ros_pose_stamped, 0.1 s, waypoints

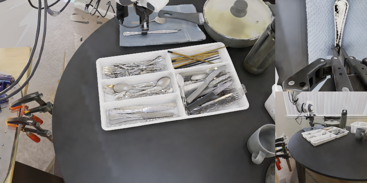R 573 406 34, 2 0 -100, -1 100 0, 10. Camera 517 -243 766, 1 45 -89, 100 -6 -2
pose: {position: {x: 0.5733, y: 0.4058, z: 0.0343}, orientation: {x: -0.003, y: 1.000, z: 0.001, w: 0.010}}
gripper: {position: 0.0101}

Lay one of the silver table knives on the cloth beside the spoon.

pose: {position: {x: 0.5721, y: 0.4040, z: 0.0359}, orientation: {x: 0.000, y: 1.000, z: 0.001, w: 0.010}}
gripper: {position: 0.0029}
